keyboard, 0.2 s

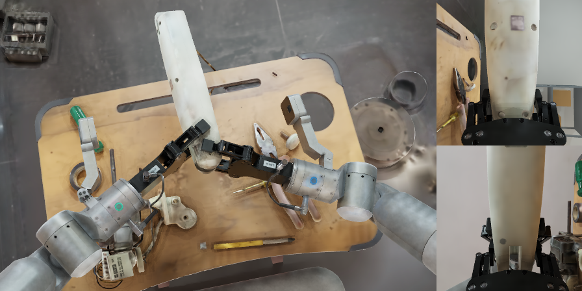R -16 836 240, -96 -19 21, -20 98 -6, 53. L -33 835 268, 72 12 69, 13 -99 4, 61. Camera 991, 0 96 29, 100 0 0

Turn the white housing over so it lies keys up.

R> w1 x41 L> a1 w1 x41
